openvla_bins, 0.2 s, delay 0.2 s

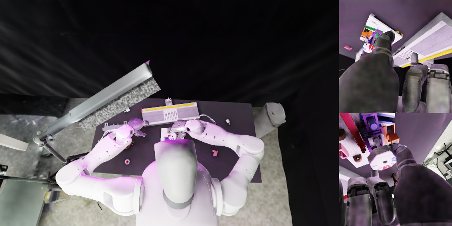R 30 156 1262, -20 55 81, 67 68 -30, 51, tips -49 -67 200, -49 -131 201, -26 -79 97, -5 -80 91, 14 -85 82. L -163 113 1241, 25 37 89, 16 -93 34, 55, tips -48 71 195, -48 137 196, -22 83 95, -3 85 90, 15 90 78. Camera 1301, -1 -40 -91

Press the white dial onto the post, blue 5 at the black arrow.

128 129 130 128 128 128 13 128 128 128 128 128 128 128 128 128 128 128 128 128 128 128 128 128 128 128 128 128 153 128 128 128 128 128 128 128 128 128 128 128 128 128 128 128
